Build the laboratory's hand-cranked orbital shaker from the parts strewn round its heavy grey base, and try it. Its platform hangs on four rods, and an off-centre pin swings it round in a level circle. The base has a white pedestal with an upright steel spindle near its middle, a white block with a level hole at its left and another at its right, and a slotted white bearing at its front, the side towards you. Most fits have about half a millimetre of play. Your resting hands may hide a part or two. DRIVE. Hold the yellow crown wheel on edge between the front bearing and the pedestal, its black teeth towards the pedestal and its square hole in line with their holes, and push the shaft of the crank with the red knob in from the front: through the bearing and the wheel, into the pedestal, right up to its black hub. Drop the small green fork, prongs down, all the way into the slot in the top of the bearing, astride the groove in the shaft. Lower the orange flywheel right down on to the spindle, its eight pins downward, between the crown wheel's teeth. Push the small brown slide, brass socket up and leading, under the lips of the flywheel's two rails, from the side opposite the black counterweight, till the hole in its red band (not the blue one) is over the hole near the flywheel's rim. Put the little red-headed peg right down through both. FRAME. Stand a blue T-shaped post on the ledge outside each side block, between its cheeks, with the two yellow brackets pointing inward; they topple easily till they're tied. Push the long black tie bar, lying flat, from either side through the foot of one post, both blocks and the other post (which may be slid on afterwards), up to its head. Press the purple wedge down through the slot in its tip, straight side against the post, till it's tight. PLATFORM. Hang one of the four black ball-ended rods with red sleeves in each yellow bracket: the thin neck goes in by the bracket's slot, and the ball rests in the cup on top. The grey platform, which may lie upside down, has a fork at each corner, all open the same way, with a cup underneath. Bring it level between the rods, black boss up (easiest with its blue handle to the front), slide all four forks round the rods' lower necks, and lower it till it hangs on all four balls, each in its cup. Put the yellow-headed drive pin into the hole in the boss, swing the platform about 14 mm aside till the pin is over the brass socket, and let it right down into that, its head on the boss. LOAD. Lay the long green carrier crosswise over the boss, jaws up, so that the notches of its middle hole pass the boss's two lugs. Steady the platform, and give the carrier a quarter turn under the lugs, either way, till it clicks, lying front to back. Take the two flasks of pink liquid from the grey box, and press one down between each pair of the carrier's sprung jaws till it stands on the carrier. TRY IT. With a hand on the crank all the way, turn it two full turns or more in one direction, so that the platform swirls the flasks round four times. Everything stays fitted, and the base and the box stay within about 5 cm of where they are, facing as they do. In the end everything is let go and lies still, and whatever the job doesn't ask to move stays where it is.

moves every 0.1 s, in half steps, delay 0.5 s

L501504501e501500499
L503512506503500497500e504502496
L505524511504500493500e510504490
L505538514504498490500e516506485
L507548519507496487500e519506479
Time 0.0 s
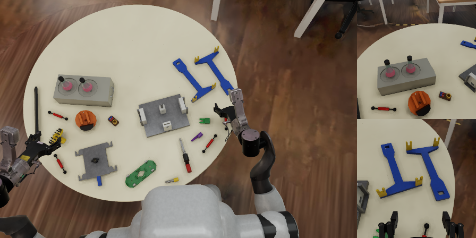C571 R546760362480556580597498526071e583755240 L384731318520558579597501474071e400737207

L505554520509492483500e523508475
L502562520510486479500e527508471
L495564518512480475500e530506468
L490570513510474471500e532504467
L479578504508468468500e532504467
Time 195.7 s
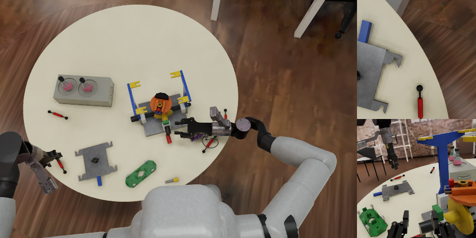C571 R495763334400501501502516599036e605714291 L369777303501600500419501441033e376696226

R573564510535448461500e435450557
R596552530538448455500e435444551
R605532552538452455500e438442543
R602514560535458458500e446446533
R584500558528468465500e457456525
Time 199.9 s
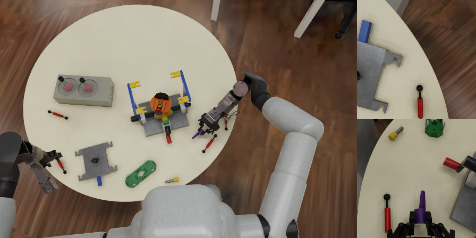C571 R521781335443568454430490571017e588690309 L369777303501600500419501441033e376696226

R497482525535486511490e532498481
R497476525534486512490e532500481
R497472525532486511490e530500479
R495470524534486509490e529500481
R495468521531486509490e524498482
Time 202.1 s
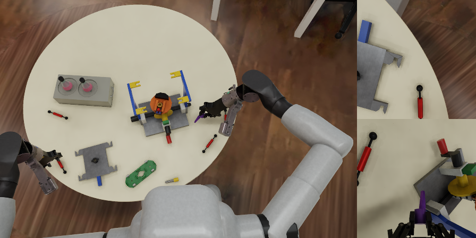C571 R523772352440580492421443520017e606689298 L369777303501600500419501441033e376696226

R499506557541484488490e487484510
R495500558545480490490e487484510
R488492551544474491490e487484510
R479486542543468492490e484482510
R471480533544464494490e484482510
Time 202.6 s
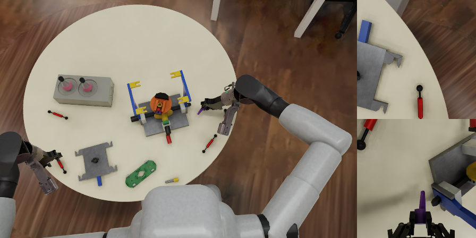C571 R526778363449585512414449504017e604687300 L369777303501600500419501441033e376696226

R466480519541460494490e486482508
R460480505537456495490e486484508
R461482494533454496490e487484507
R464488482528456495490e487484507
R468492475523460495490e489484505
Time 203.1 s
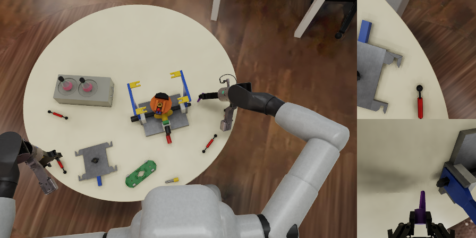C571 R523776377450579536415463462017e601683302 L369777303501600500419501441033e376696226

R472494471517462495490e490486504
R481496474514468495490e493490504
R486498480510476496490e494492503
R490498487506486497490e496494501
R493496496e497496500
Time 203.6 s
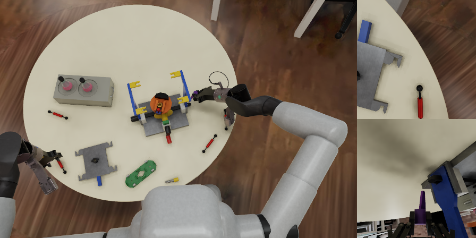C571 R515773376439571536434481427017e598680303 L369777303501600500419501441033e376696226

R496496499
R497498500
R497498503
R497498503
R497498503
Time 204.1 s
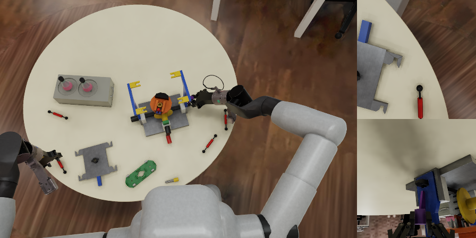C571 R511773370435570529451490413017e597678304 L369777303501600500419501441033e376696226

R497498503
R497498503
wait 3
R500504500500500503490
R500510500
R500516497
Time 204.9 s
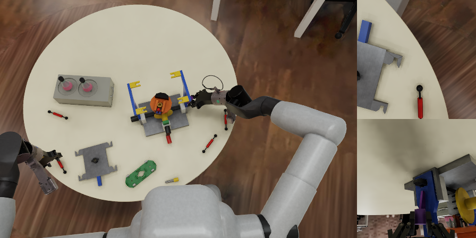C571 R511773370435570529452491413017e597678304 L369777303501600500419501441033e376696226

R500518497e513532496
R499512499e514530495
R501506499
hold
R503502497
R503504497
R503504497
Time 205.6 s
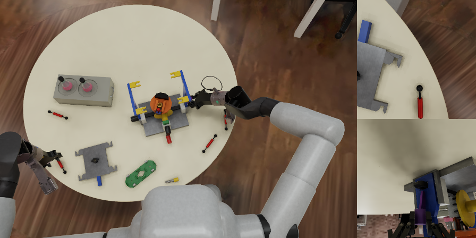C571 R510775370434570529452491413017e597681304 L369777303500600500419501441033e376696226

R503502497
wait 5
R500504497
R500506497
R500510497
R499512499
R497514500e503518500
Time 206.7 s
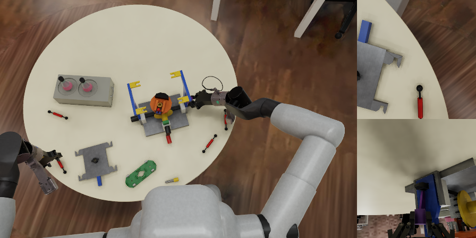C571 R511775370434570529452490413017e598683304 L369777303500600500419501441033e376696226

R497514500e501520499
R499512501
R500514500
R500510500
R500504500
hold
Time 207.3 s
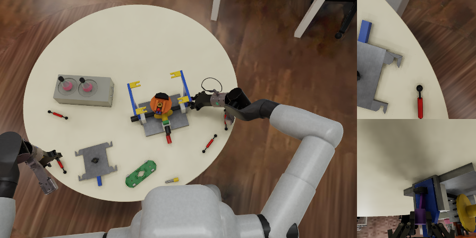C571 R510778370434569528452490413017e598685304 L369777303500600500419501441033e376696226

hold
R499502501500500500514
R499502501500500500505
hold
hold
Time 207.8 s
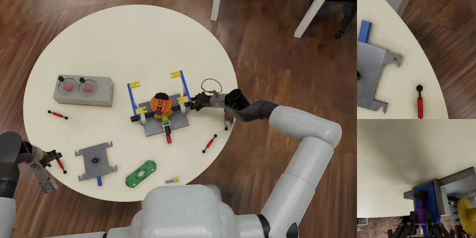C571 R510779370434569529452490413017e598686304 L369777303500600500419501441033e376696226

hold
hold
hold
hold
hold
hold
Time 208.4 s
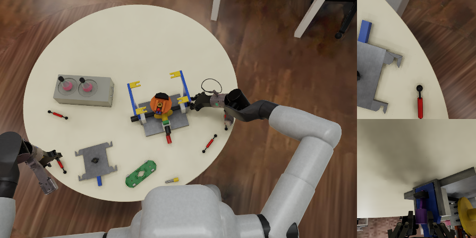C571 R510779370434570529452490413022e598687304 L369777303500600500419501441033e376696226

hold
R501494501487504507500
R504486501476506515500
R507484507471508516500
R507484507470508515500
R504484507471508516500
R505484509471508516500
R507486507470508515500
R504486507470508515500
R504486507471508516500
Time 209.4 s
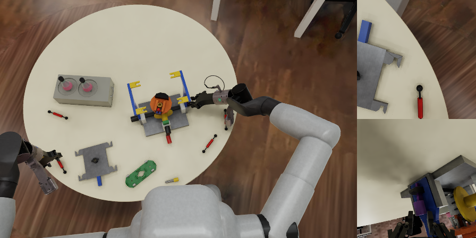C571 R510777370428567519450470418022e597688304 L369777303500600500419501441033e376696226

R506486506471508516500
R506486506470508515500
R506486506470508515500
R503492506484506510500
hold
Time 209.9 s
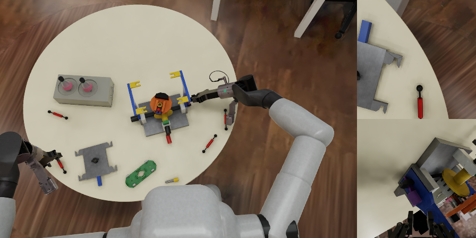C571 R511772371420559507452443433022e594691306 L369777303500600500419501441033e376696226

hold
hold
hold
R500500500500500500479
R501500499500500500479
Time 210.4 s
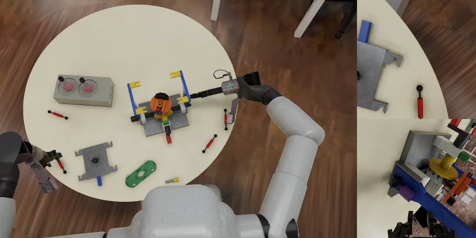C571 R512769372413550500457425450022e590695308 L369777303500600500419501441033e376696226

R501500499500500500488
hold
hold
hold
R484508501
R473516501
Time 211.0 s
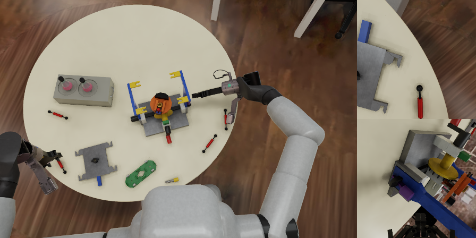C571 R512769372413550500457425450000e590695308 L369777303500600500419501441033e376696226

R473514498
R482516498
R487516501
R489516500
R493512501
R496510501
R496508499
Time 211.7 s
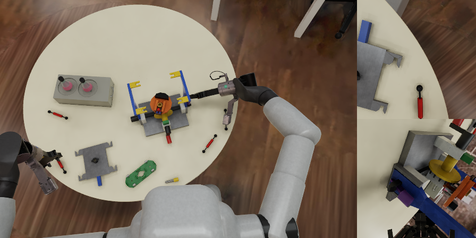C571 R508771371413550501457425450000e588697308 L369777303500600500419501441033e376696226

R497508497
R496506496
R496506496
R496506496
R496508496
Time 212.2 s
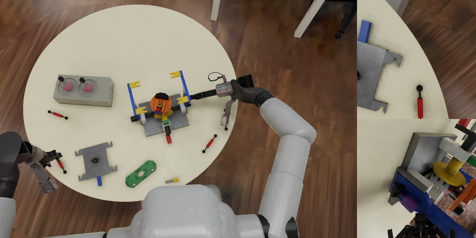C571 R507774372413550501456425450000e586699309 L369777303500600500419501441033e376696226

R497508497
R497510497
R497508497
R497508497
R499508496
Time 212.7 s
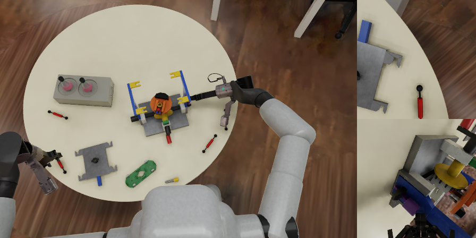C571 R507776371413550501456425450000e586700309 L369777303500600500419501441033e376696226

R499508496
R500508497
R500508497
R499508496
R499508496
R500508497
R500508497
R499508496
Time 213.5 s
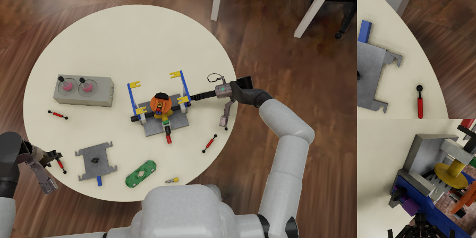C571 R506776371413549501457425449000e586700309 L369777303500600500419501441033e376696226

R500508494
R501508496
R500478497
R500450500500500500500
R500456503
R500478506
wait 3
R501500501e499498501
R501502507500504497500e500496500
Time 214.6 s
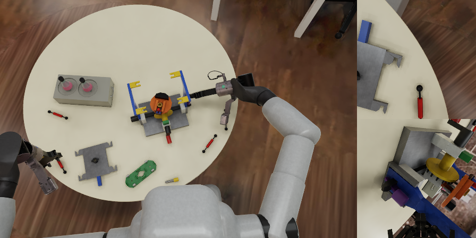C571 R506770371413549501457425449000e588696308 L369777303500600500419501441033e376696226

R501506513500508492500e501492501
R501506516499510490500e503488500
R508508520499512487500e503486500
R512512521499514484500e506482500
R517514520499518482500e506478500
R522516517496518479500e507476499
R528518515495518474500e507474499
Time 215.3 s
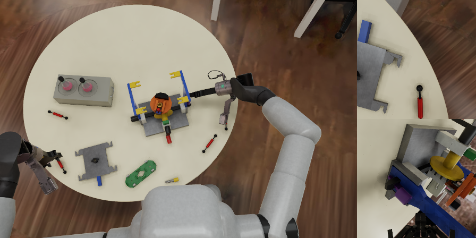C571 R506771373415552505452427451000e588695308 L369777303500600500419501441033e376696226

R532518511493520473500e507474499
R540520501492520472500e509472497
R547520491491520470500e509470497
R551520484489518469500e507470496
R556516477486516469500e507472496
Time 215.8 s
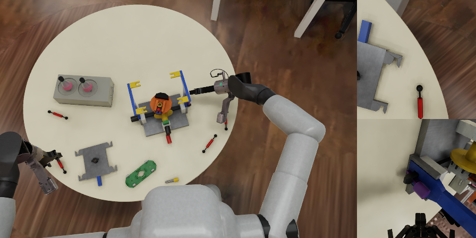C571 R510775379426566516434435462000e589691308 L369777303500600500419501441033e376696226

R561514469485514467500e507472496
R563512462485514467500e509472495
R563508456485512467500e507474493
R562504452484508469500e507474493
R558498450485506470500e507476493
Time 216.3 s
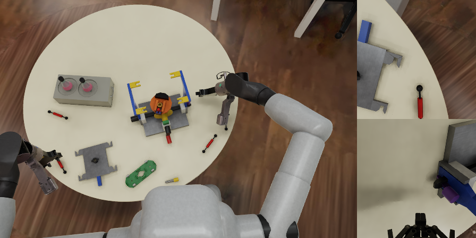C571 R524782377453586520412456483000e591683308 L369777303500600500419501441033e376696226

R555496453486506474500e507478493
R549494456488504479500e507480493
R545492460489504480500e506484494
R536492465492502483500e504488496
R526494475493500487500e503490497
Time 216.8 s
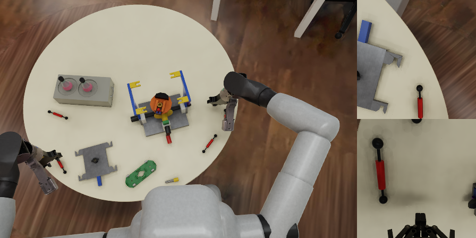C571 R538784367480597511402480497000e592678306 L369777303500600500419501441033e376696226

R514496486496500493500e501496499
R506498494e500498500
hold
hold
hold
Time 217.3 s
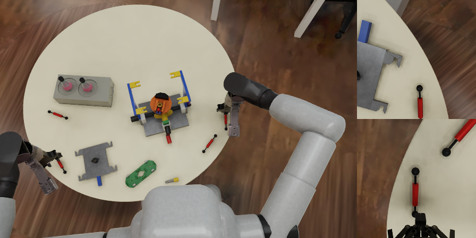C571 R550783357498600502400498501000e594674305 L369777303500600500419501441033e376696226

hold
R500512500500500500521
R500526500500500500521
R501534499500500500518
R500532500499500499505e507540502
R500522500e510538499
R499520499
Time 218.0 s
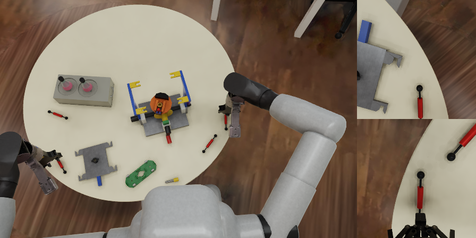C571 R551783356500600501400500501002e594674305 L369777303500600500419501441033e376696226

R501518499
R500518500
R500518500
R499518501
R500518500
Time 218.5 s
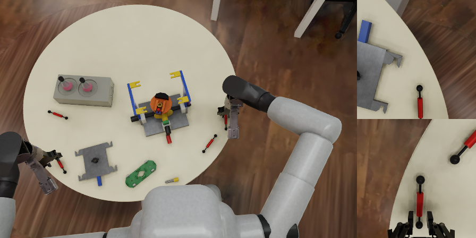C571 R551789356500600500400500501021e594680306 L369777303500600500419501441033e376696226

R500514500e504518499
R500508500e504514499
hold
hold
hold
